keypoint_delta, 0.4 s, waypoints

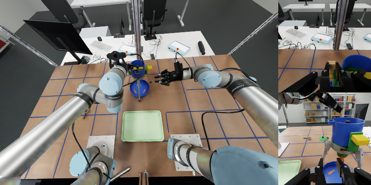R 101 504 333, -94 34 5, 5 0 100, 32. L -121 408 400, -1 53 85, 100 -2 3, 16. Camera 813, -5 91 41, 100 5 0

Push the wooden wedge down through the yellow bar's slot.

R500500500500500504499500495 L501510500483500499515499500
